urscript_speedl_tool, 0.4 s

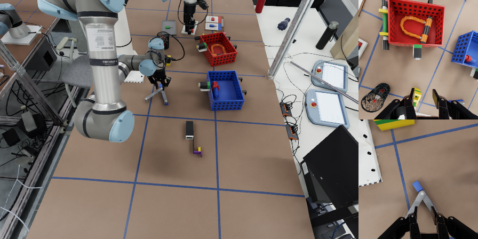R -105 942 899, 0 100 0, 97 0 -26, 39. L 66 787 1249, -3 98 -19, 31 -17 -94, 50. Camera 1014, 1 82 58, 100 -1 0

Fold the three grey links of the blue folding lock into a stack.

speedl(in_tool([0.006, -0.005, 0.096, 0.00, 0.00, -0.03]), a=5) # right
rq_move(0) # right
speedl(in_tool([0.000, 0.000, 0.000, 0.00, 0.00, 0.00]), a=5) # left
rq_move(110) # left
